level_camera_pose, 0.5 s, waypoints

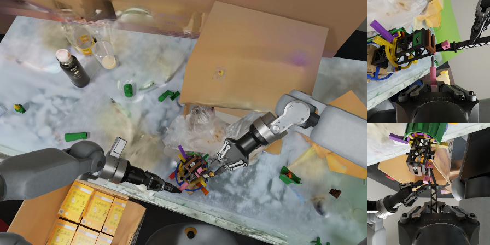R 72 829 147, -72 51 -48, 64 19 -75, 14. L -18 918 111, 87 44 -24, 33 -86 -38, 14. Camera 1158, 0 94 34, 100 0 0
R518707287428551452564519425014 L495729278587544476533414462014

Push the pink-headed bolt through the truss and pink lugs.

R518710287428551452564519425000 L495729278587544476533414462000
